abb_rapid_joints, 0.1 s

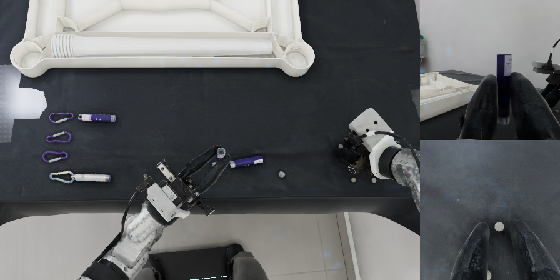R joints -44 -77 55 30 59 10 38, 299 -301 12, 47 33 -82, 57 -82 0, 19. L joints -31 17 -42 22 -29 -45 -18, 277 -49 132, 55 -76 35, -81 -58 1, 12. Camera 149 -8 719, 26 -5 -96, -11 -99 3
T_ROB_R: MoveAbsJ [-44.3,-77.4,54.8,29.6,59.1,10.3,37.7], vmax, fine, tool0;
T_ROB_R: g_MoveTo 18.8;
T_ROB_L: MoveAbsJ [-30.7,17.0,-42.0,22.5,-28.9,-44.6,-18.1], vmax, fine, tool0;
T_ROB_L: g_MoveTo 11.8;

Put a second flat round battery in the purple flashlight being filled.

T_ROB_R: MoveAbsJ [-43.9,-77.3,54.8,29.1,59.6,10.5,36.8], vmax, fine, tool0;
T_ROB_R: g_MoveTo 4.8;
T_ROB_L: g_MoveTo 0.0;
